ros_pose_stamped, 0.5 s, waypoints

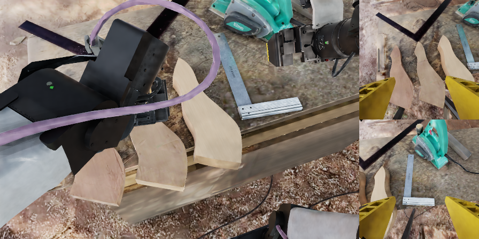R 320 -380 198, 63 -6 -77, -9 -100 0, 94. L 302 -17 199, 63 -10 -77, -16 -99 0, 93. Camera 29 -23 595, 45 -17 -87, -32 -95 1
right_pose: {position: {x: 0.3199, y: -0.3800, z: 0.1983}, orientation: {x: 0.940, y: -0.043, z: 0.338, w: 0.017}}
right_gripper: {position: 0.0944}
left_pose: {position: {x: 0.3022, y: -0.0174, z: 0.1985}, orientation: {x: 0.938, y: -0.077, z: 0.338, w: 0.028}}
left_gripper: {position: 0.0934}

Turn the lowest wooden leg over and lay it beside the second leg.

finished: true
